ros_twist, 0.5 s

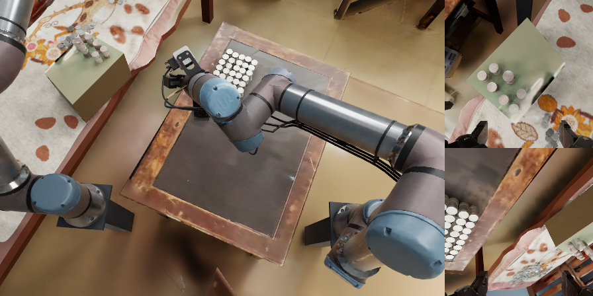R 348 121 265, 61 38 -69, -27 92 28, 87. L 610 580 266, -17 -6 -98, -19 98 -3, 87. Camera -155 -18 1036, 35 2 -94, 8 -100 1

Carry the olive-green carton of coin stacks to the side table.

right_twist: {linear: {x: -0.033, y: 0.264, z: -0.081}, angular: {x: 0.13, y: -0.09, z: 0.10}}
right_gripper: {position: 0.087}
left_twist: {linear: {x: 0.067, y: 0.014, z: -0.084}, angular: {x: -0.03, y: 0.27, z: 0.06}}
left_gripper: {position: 0.087}
